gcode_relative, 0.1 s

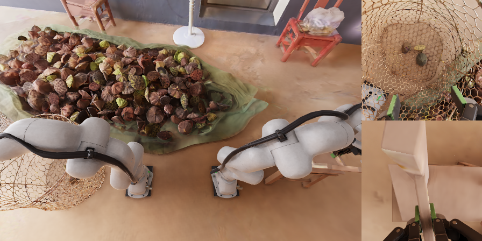R 46 -838 373, -23 -1 -97, -10 99 1, 18. L 34 831 487, -2 2 -100, 71 70 -1, 88. Camera -195 33 1257, 46 -2 -89, 0 -100 2

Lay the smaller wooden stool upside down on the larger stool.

T1 G91 G1 X0.0 Y0.5 Z-5.4 A0.1 B0.0 C-0.5 S0.1
